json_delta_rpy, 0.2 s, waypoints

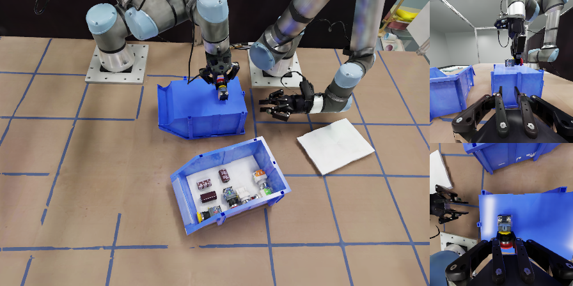R 274 84 170, -2 16 -99, 14 -98 -16, 30. L 318 244 113, 3 -100 -6, -100 -3 0, 32. Camera 870 12 807, -49 6 -87, 2 100 6

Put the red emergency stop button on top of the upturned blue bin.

{"right": {"position": {"x": -2.5, "y": -1.5, "z": -3.3}, "rotation": {"roll": -0.2, "pitch": -0.3, "yaw": -0.3}, "grip": 0.55}, "left": {"position": {"x": 0.1, "y": 0.0, "z": 0.2}, "rotation": {"roll": 0.1, "pitch": -0.3, "yaw": 0.3}}}
